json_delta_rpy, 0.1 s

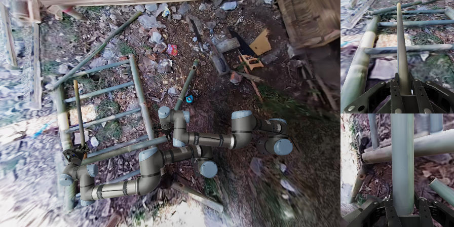R 281 501 162, -50 6 -86, 86 -1 -50, 48. L 408 1139 163, 68 2 -73, 0 -100 -4, 29. Camera 255 494 1256, 19 -5 -98, -26 -96 0

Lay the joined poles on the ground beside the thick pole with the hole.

{"right": {"position": {"x": 0.7, "y": -0.3, "z": 0.5}, "grip": 0.09}, "left": {"position": {"x": 0.9, "y": -0.4, "z": 0.4}, "grip": 0.00}}
